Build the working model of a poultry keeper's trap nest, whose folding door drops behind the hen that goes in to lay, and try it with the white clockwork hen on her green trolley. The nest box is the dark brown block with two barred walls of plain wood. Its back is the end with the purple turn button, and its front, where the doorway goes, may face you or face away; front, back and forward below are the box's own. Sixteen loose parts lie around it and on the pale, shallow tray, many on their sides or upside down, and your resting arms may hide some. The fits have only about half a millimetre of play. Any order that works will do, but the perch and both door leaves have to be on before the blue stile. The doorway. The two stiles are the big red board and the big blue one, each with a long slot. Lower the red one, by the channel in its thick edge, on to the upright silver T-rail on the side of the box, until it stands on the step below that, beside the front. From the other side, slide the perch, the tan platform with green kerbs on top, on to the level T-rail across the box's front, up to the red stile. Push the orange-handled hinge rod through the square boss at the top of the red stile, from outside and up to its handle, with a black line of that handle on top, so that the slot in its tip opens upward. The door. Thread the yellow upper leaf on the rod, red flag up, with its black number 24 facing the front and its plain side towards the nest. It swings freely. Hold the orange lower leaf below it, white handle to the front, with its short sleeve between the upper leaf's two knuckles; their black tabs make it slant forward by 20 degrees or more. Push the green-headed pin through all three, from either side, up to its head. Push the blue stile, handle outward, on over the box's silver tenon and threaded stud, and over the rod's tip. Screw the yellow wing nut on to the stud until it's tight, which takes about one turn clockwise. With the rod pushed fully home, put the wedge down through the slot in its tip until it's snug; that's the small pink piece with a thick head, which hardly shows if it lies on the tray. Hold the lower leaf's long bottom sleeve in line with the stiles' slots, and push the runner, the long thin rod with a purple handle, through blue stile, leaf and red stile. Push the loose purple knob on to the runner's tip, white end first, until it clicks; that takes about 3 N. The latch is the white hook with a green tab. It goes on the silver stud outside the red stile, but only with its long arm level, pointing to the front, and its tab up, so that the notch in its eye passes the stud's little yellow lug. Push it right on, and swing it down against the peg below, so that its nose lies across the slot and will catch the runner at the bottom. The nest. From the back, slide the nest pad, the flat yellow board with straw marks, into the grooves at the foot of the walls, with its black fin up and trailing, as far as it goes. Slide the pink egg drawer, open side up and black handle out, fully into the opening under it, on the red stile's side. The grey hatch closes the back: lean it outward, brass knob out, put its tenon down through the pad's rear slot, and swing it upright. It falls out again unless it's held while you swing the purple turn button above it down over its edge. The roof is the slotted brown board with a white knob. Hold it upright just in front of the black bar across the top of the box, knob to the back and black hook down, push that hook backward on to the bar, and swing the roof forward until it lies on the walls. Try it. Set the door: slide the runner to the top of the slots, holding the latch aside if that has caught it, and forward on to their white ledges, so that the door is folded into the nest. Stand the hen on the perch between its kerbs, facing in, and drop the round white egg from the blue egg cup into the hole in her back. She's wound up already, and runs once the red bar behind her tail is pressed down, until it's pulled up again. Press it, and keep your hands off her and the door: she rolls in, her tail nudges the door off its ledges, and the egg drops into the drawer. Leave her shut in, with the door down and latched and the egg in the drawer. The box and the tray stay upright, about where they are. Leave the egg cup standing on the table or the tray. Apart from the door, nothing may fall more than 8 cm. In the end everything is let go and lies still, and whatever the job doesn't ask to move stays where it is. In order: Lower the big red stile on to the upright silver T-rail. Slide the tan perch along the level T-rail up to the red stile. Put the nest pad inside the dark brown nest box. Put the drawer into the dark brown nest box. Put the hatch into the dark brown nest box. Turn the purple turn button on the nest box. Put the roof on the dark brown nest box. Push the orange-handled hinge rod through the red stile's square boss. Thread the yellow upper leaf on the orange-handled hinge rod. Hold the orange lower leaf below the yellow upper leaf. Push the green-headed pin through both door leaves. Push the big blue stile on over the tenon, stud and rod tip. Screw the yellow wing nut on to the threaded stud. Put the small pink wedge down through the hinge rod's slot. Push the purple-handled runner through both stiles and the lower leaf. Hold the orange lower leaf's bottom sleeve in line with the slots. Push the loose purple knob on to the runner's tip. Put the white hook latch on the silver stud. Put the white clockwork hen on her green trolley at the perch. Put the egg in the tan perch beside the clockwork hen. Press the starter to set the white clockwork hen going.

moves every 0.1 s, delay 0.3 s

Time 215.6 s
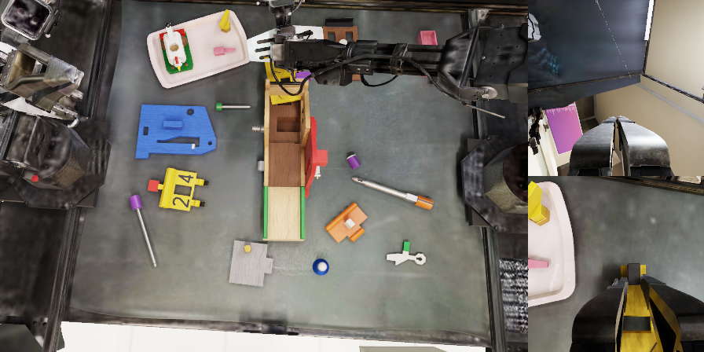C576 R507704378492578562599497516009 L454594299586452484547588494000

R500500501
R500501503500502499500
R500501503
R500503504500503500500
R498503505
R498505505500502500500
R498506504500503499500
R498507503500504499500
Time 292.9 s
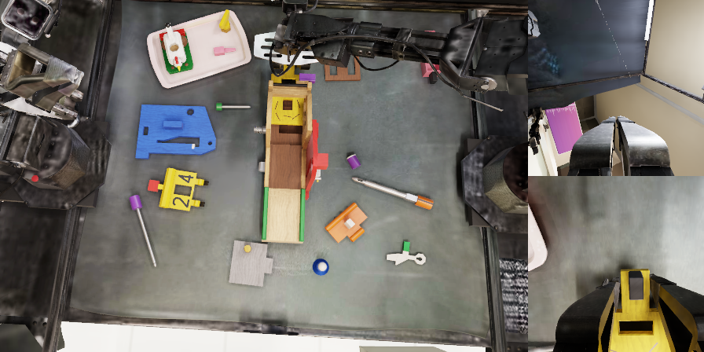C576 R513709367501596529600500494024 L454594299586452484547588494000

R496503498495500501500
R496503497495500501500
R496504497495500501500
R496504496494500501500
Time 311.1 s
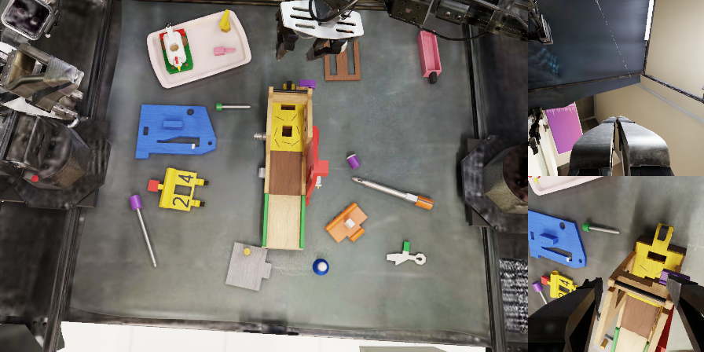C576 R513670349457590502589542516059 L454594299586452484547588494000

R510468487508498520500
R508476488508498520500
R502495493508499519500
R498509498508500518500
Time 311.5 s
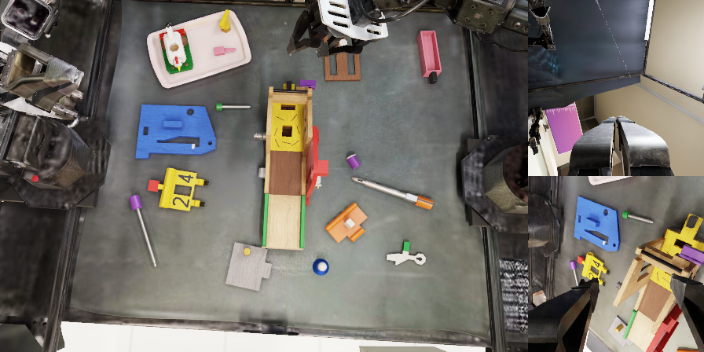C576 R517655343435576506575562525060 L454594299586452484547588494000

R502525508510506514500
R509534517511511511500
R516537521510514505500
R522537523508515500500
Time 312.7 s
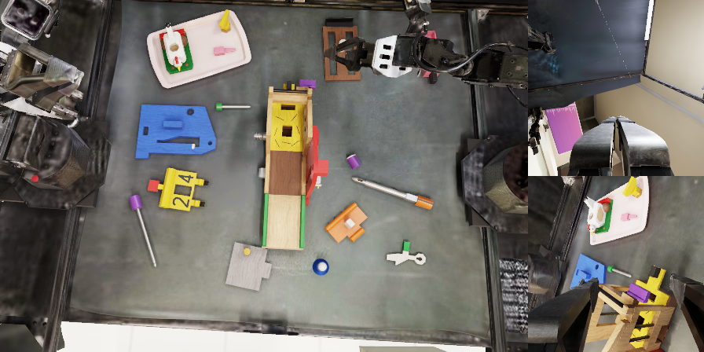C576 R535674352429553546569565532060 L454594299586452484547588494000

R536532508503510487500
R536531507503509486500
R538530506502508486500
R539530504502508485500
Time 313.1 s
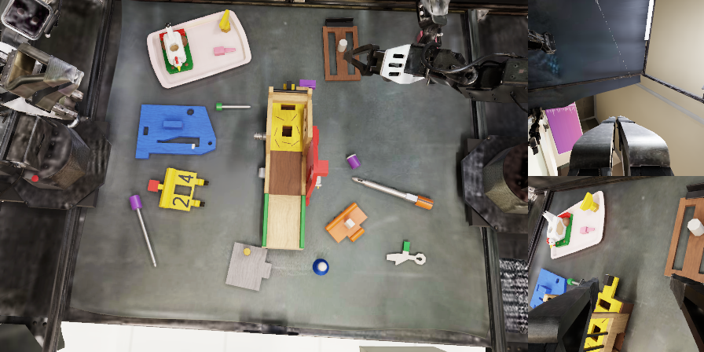C576 R546682356442558557580554526060 L454594299586452484547588494000

R539529504501508485500
R540528503501508484500
R541528500500508484500
R540526499500507484500
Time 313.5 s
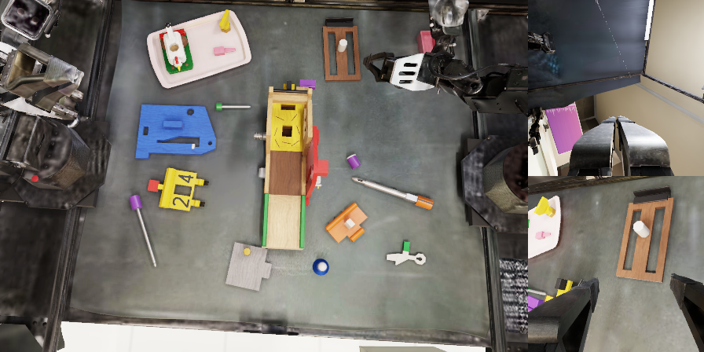C576 R559690358456563565589541520060 L454594299586452484547588494000

R540524497500506484500
R542524496500506483500
R540523496499506484500
R537521496499506485500
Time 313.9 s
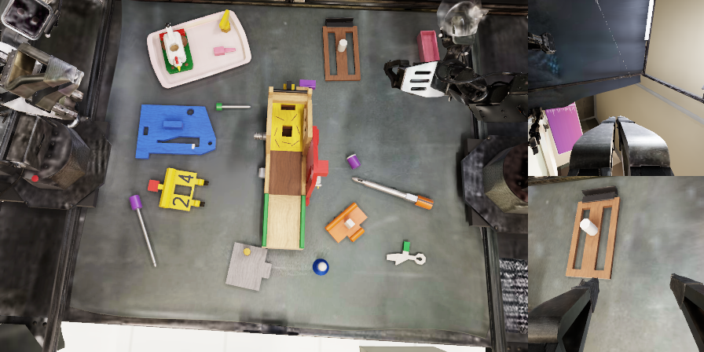C576 R572696358472567569596526513060 L454594299586452484547588494000

R533518496499505486500
R529516496498504487500
R524515497498503489500
R520514497498502491500
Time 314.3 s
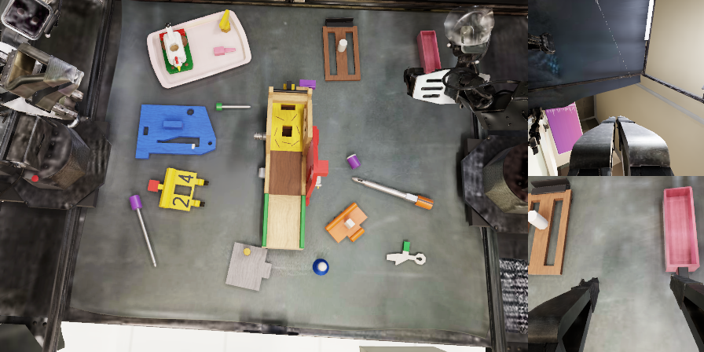C576 R584700357487569571599512507060 L454594299586452484547588494000

R517514500499502492500
R515514501499502493500
R514514503499502493500
R513514503498501494500
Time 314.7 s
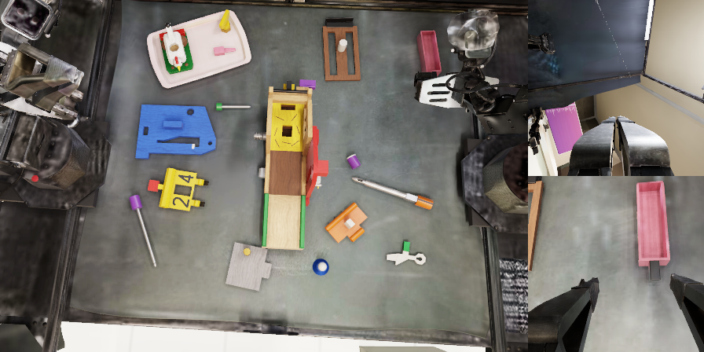C576 R589703356493570571600505505060 L454594299586452484547588494000

R513514503498501494500
R512513503498502494500
R510511502498502495500
R508509501499501496500
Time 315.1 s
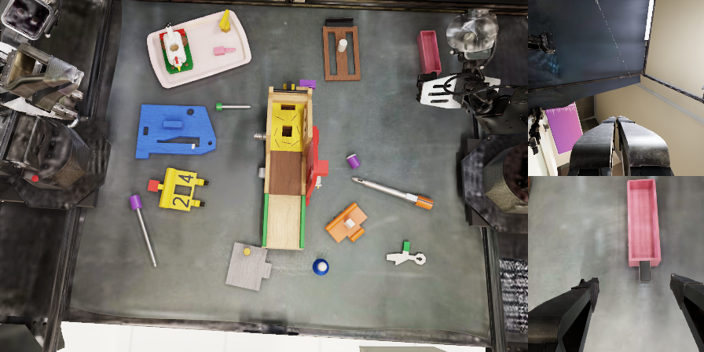C576 R591705357496571571600502505060 L454594299586452484547588494000

R507508500499501496500
R507508500498501496500
R507508499498501496500
R506508500499501496500
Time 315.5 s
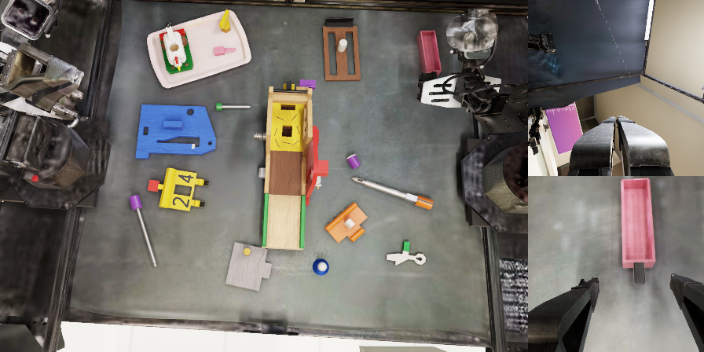C576 R592706358497571571600501504060 L454594299586452484547588494000

R506507500499501497500
R506507500499500497500
R506508499498500496500
R506507500499501497500
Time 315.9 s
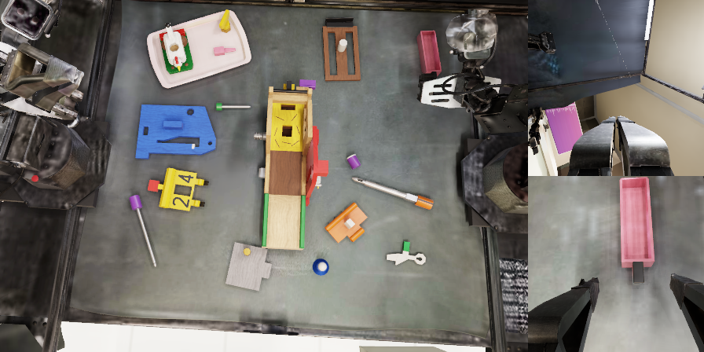C576 R592706358497571571600500504060 L454594299586452484547588494000

R506507500499501497500
R506507500499501497500
R507507500498501496500
R507507499498501496500
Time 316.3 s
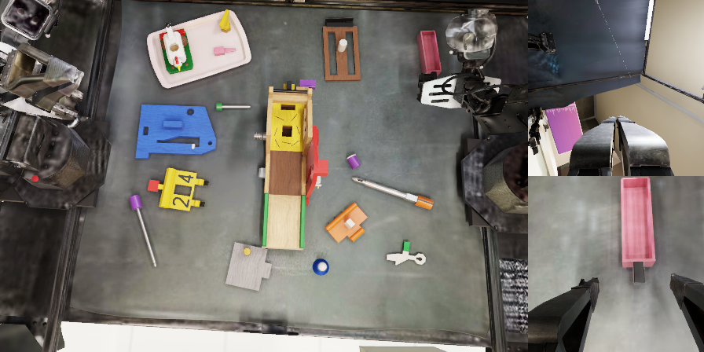C576 R592706358497571571600501504060 L454594299586452484547588494000

R506507500499501497500
R505506500499501497500
R506506500499501497500
R506507500499501497500
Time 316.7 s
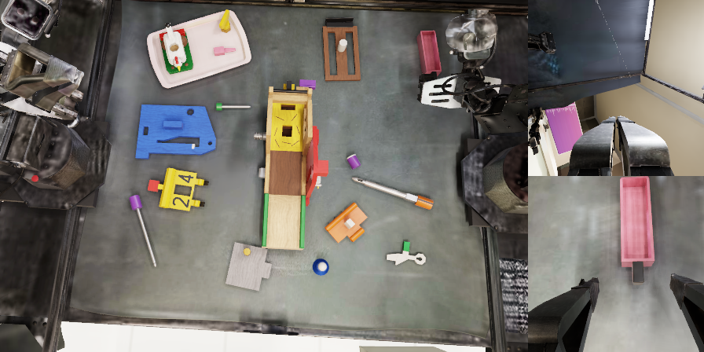C576 R592706358497571570600500504060 L454594299586452484547588494000

R506507500499501496500
R506507500499501496500
R506507499498501496500
R507508499498501496500
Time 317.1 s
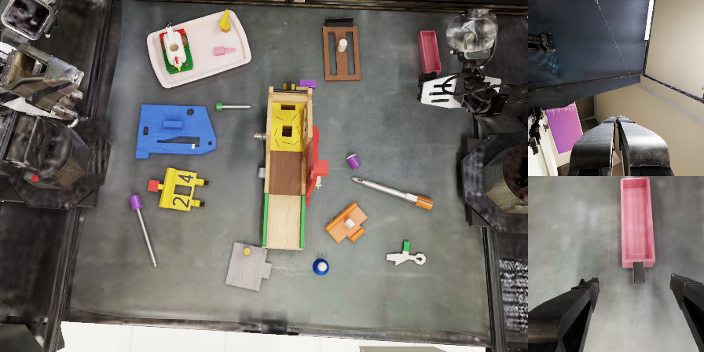C576 R592706358497571571600501504060 L454594299586452484547588494000

R505507500499500497500
R505506500499500497500
R505507500499501497500
R506507500499501497500
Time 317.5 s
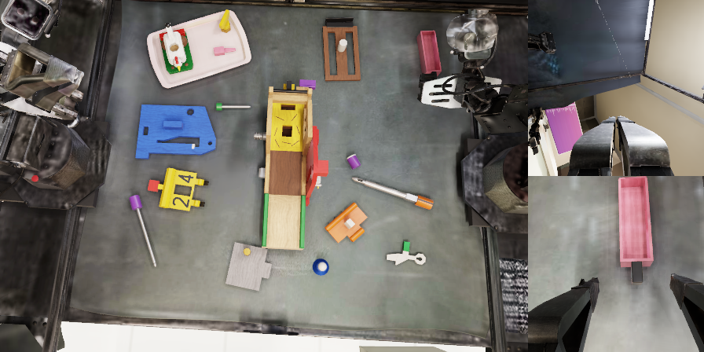C576 R592706358497571571600500504060 L454594299586452484547588494000

R506507500499501496500
R506507499498500496500
R506507499498501496500
R505507500499501497500
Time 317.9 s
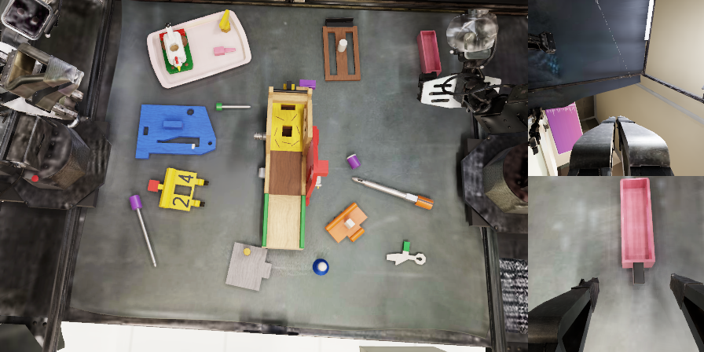C576 R592706358497571571600501504060 L454594299586452484547588494000

R505507500499501497500
R506507500499501496500
R506507500499501496500
R506507500499500496500
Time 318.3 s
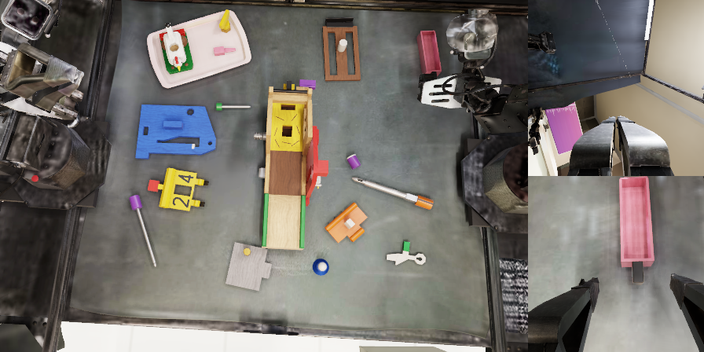C576 R592706358497571571600501504060 L454594299586452484547588494000

R505507500499500497500
R505507499498500497500
R505507499498501497500
R507507499498501496500
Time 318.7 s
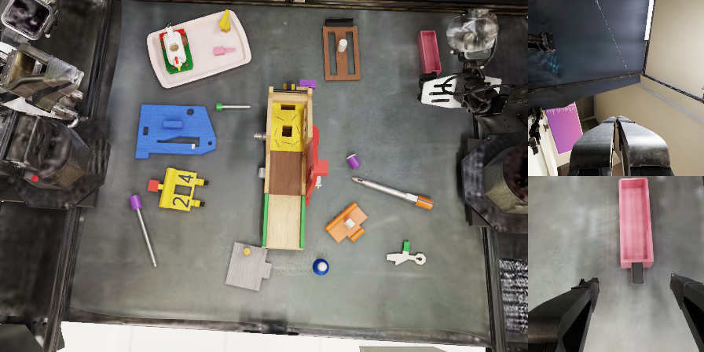C576 R592706358497571571600500504060 L454594299586452484547588494000

R506507500499501496500
R506506500499501497500
R505506500499501497500
R506509504499501497500
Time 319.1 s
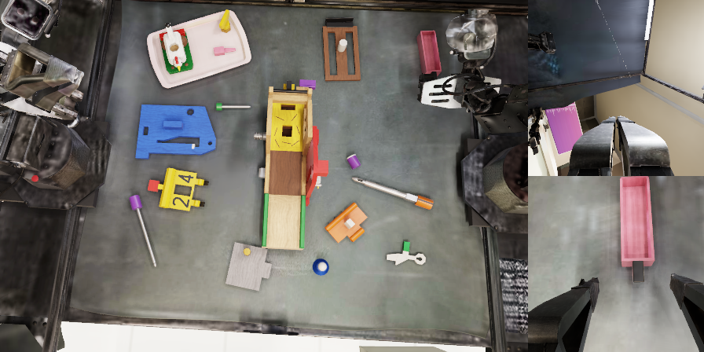C576 R592706357497571570600500504060 L454594299586452484547588494000

R506512508499501497500
R507515511499500496500
R506515512500500497500
R505514510
R505514508499500496500
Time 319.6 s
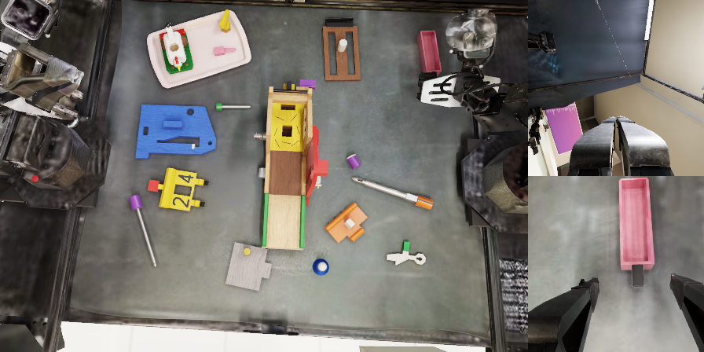C576 R593707359497571571600500504060 L454594299586452484547588494000

R504514508498500496500
R504513508499501497500
R503512509
R503511508
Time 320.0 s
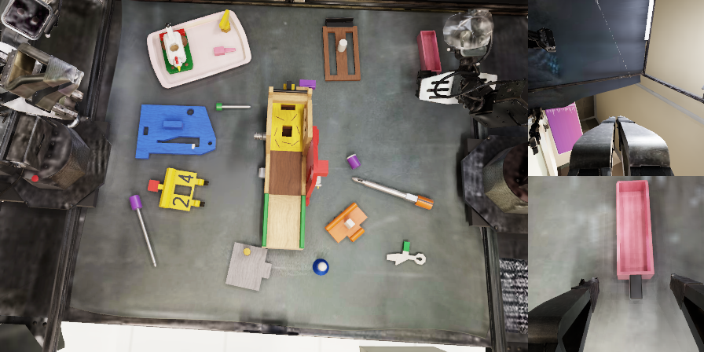C576 R593710362497570571600499505060 L454594299586452484547588494000

R503510507
R503509506
R503508506
R503508506
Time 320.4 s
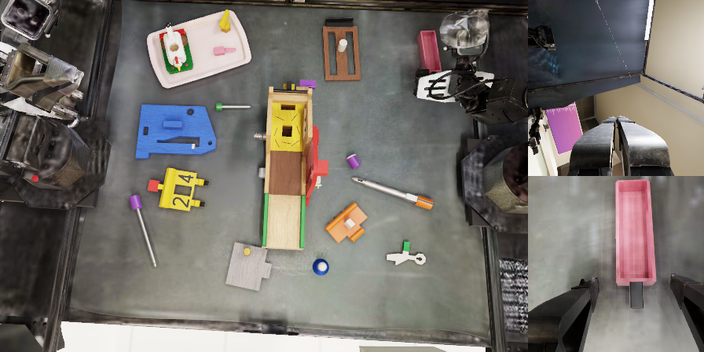C576 R593713364497570571600499504060 L454594299586452484547588494000

R503509506
R503508505
R504506503
R504505503
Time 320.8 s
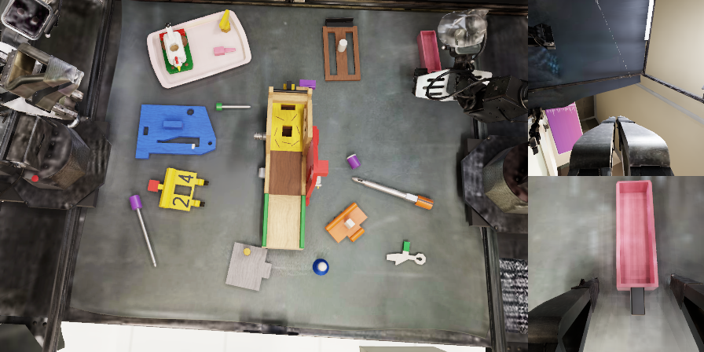C576 R593714365497570571600499505060 L454594299586452484547588494000

R504506502
R504505503
R504505502
R504505502
R504505502
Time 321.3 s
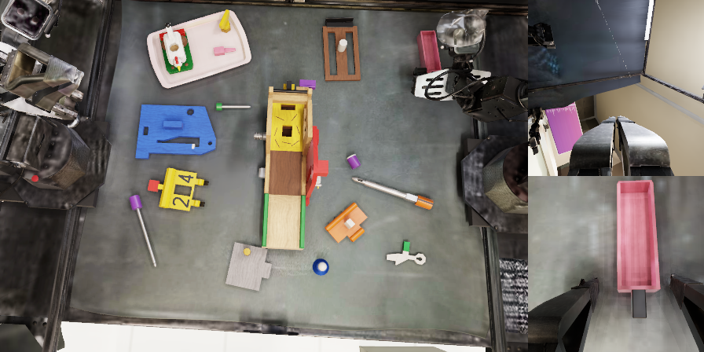C576 R593714366497570571600499505060 L454594299586452484547588494000

R503505502
R504505502
R503505502
R504505502
R504505502
R504505502
R504505502
R503506502
R503505502
R503505502
R503505502
R504505502
R503505502
R503504502
R503504502
R503503502
R503503502
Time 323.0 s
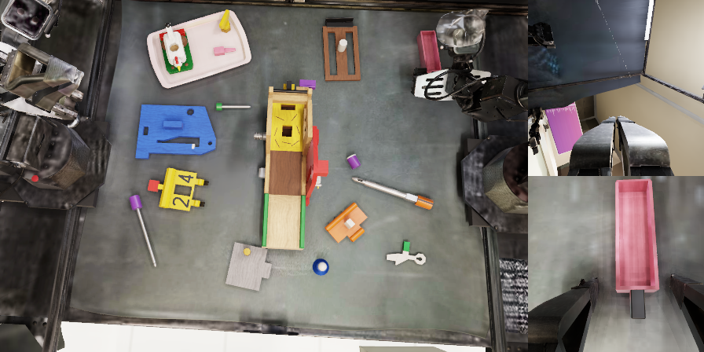C576 R593714366498571571600498504060 L454594299586452484547588494000

R503502500
R503500498
R502500500
R501502501
R500504503
R500505504
R500504503
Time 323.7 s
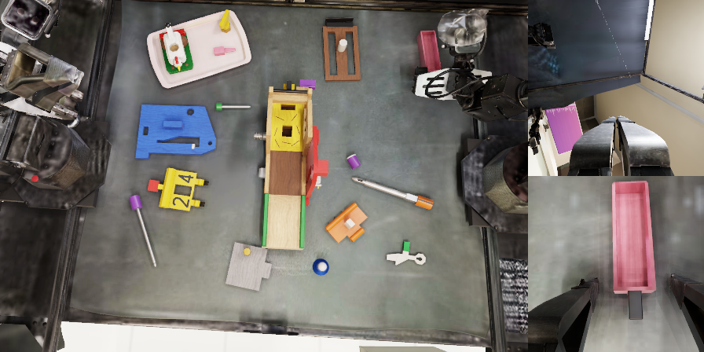C576 R594714366499570571600498503060 L454594299586452484547588494000

R502504502
R503504501
R503504501
R503504501
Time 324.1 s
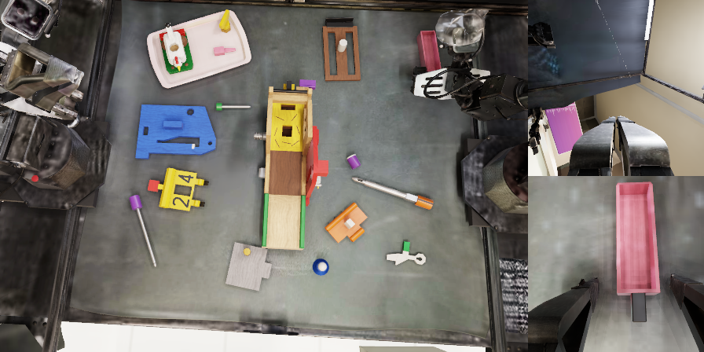C576 R593714366498570571600498504060 L454594299586452484547588494000

R503504501
R503504501
R503504501
R503504501
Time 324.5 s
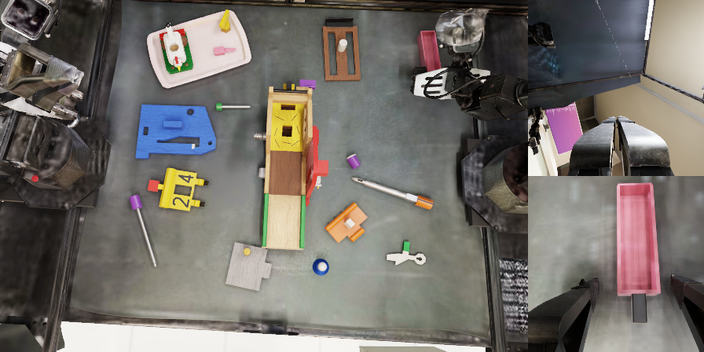C576 R593714366498570571600498504060 L454594299586452484547588494000

R503504501
R503504501
R502504501
R502503501
R501502500
R501502500
R501502500
R501502501
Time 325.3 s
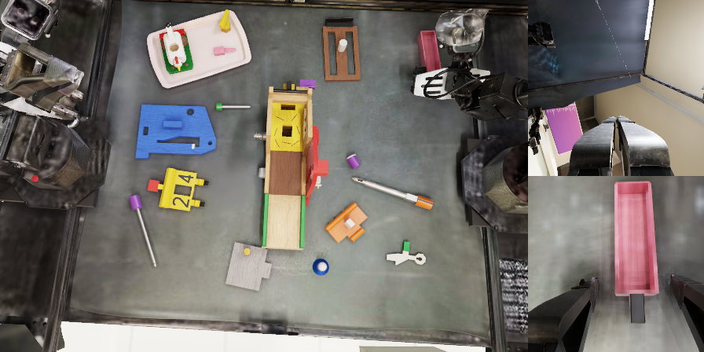C576 R593715366499571571600498504060 L454594299586452484547588494000

R501502501
R501502500
R501502500
R501502500
R501502500
R501502500
R502502500
hold
R501502500499501500460
R501502500499500500460
R501502500499500500460
R501501500500500500468
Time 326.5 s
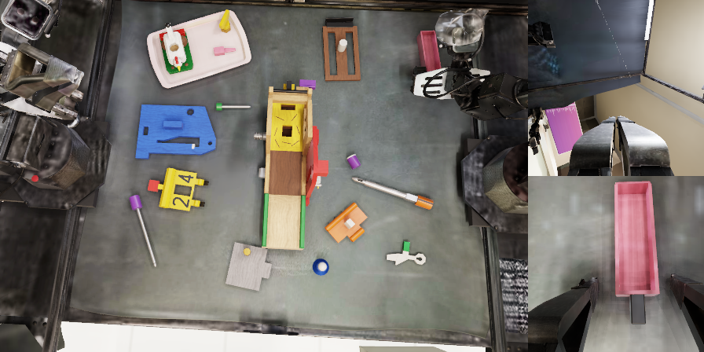C576 R593715367499571571600498504047 L454594299586452484547588494000

R501502500500500500468
R502502500500500500467
R503493500
R503485499
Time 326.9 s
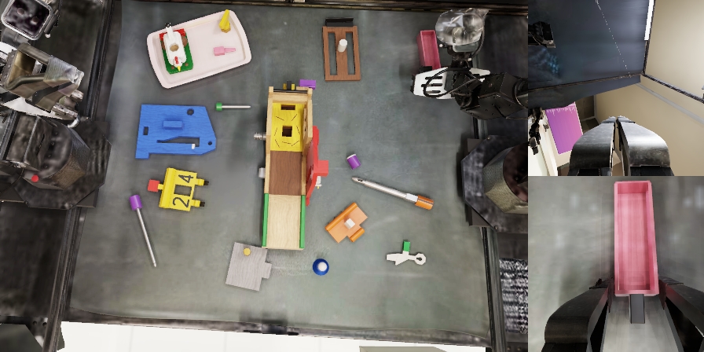C576 R593715367498571571600499504034 L454594299586452484547588494000

R497479501500500502490
R492478504501500504490
R479476510502497510490
R469475514503495514490
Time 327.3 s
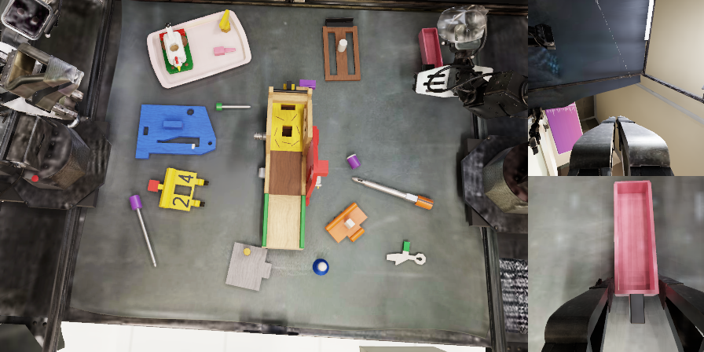C576 R593711367498571571600498505034 L454594299586452484547588494000

R462472518504493517490
R458469519504491518490
R456465519503489518490
R457462518502488518490
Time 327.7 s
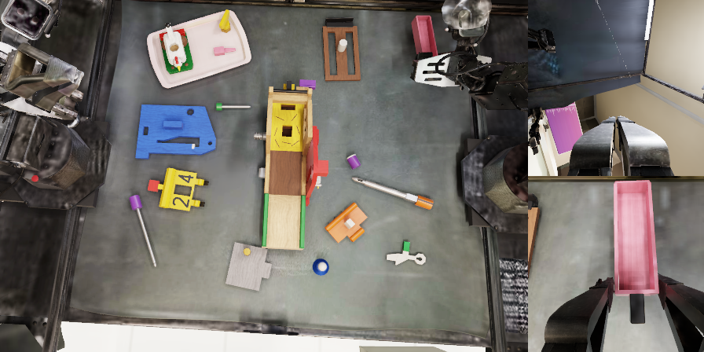C576 R584702370484568572599513509034 L454594299586452484547588494000

R463464514502487513490
R471468511502486507490
R480482503504485499490
R486492497507484493490
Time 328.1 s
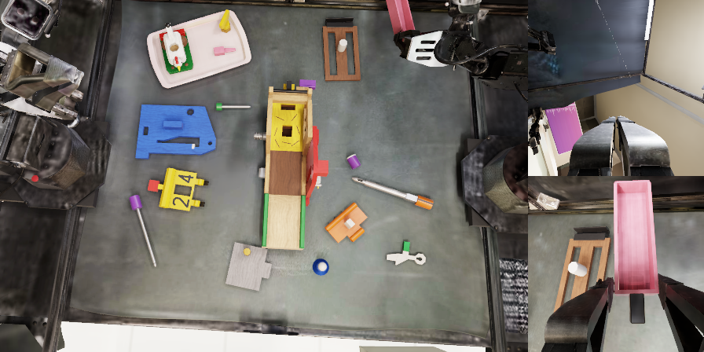C576 R569691375461561569591535521034 L454594299586452484547588494000

R488501492510483490490
R487505488510482490490
R486511482509481489490
R486515477508480489490
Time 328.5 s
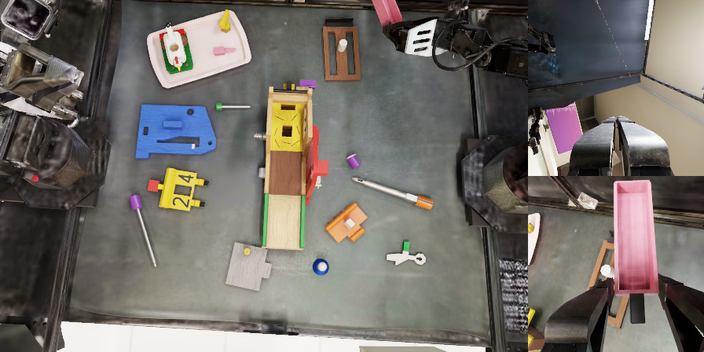C576 R563686375451558565587531539034 L454594299586452484547588494000

R486516474507480490490
R486516473507480491490
R486517471506479492490
R486517468505479493490
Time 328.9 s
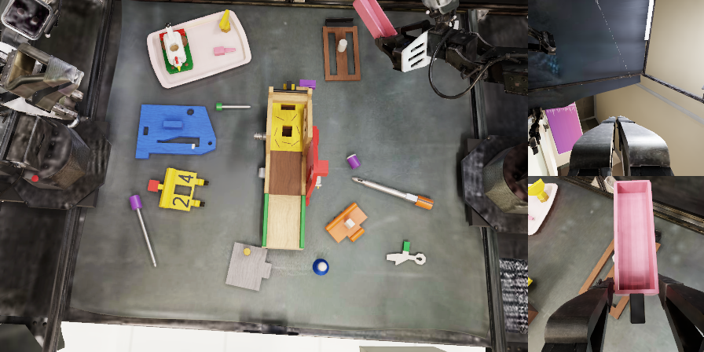C576 R558689369443557559579516560034 L454594299586452484547588494000

R488519465503479493490
R488519464503478493490
R491520461502478493490
R492521459501478493490
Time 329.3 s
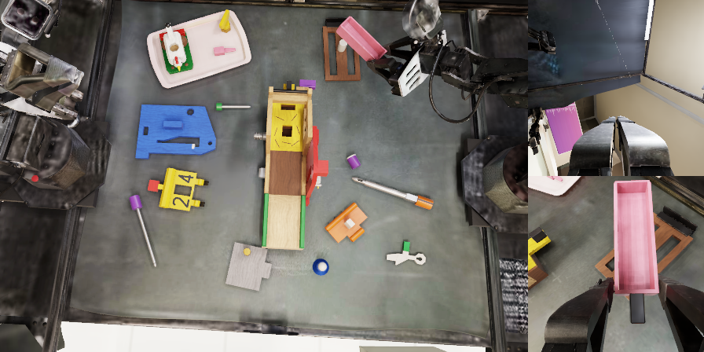C576 R554693359434557549563506578034 L454594299586452484547588494000

R495522457499478493490
R497521457499478493490
R501522457498478493490
R502520458498480493490
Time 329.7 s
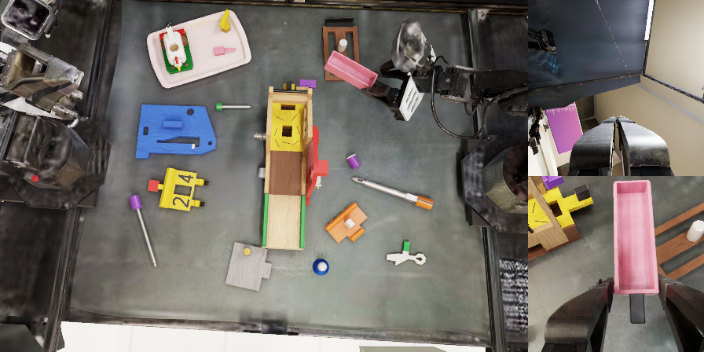C576 R551699347428561532541500591034 L454594299586452484547588494000

R503516468498486495490
R504515472498488495490
R505514476497490496490
R505514477497491496490
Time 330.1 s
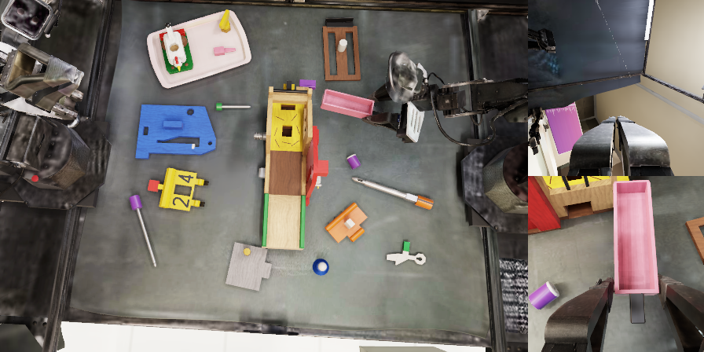C576 R551704334427566516519498598034 L454594299586452484547588494000

R504512481497493496490
R501512485497495497490
R499511489498496498490
R498510490498497498490
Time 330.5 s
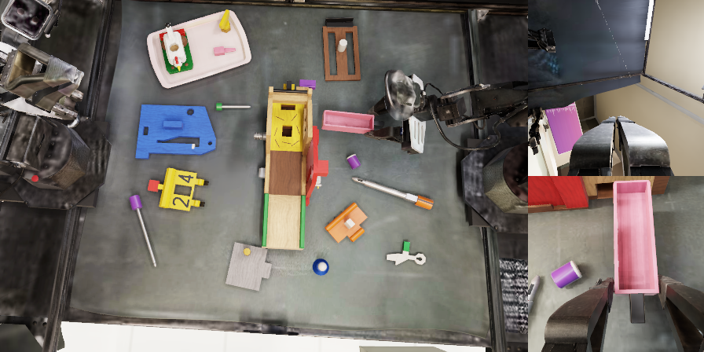C576 R552706328428569507508498600034 L454594299586452484547588494000

R496508493
R494506496
R492506499
R493505499
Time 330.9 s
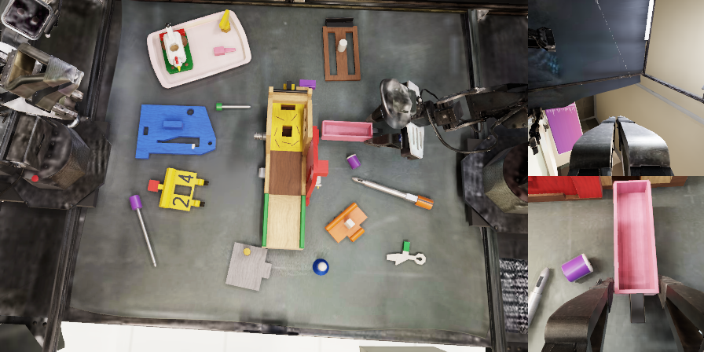C576 R551709325429571504505500600034 L454594299586452484547588494000

R496503500
R498502499
R499502499
R499502499
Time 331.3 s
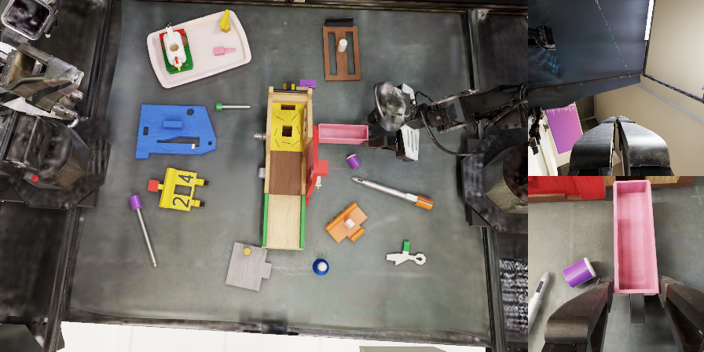C576 R549710325429571503505500600034 L454594299586452484547588494000

hold
hold
hold
hold
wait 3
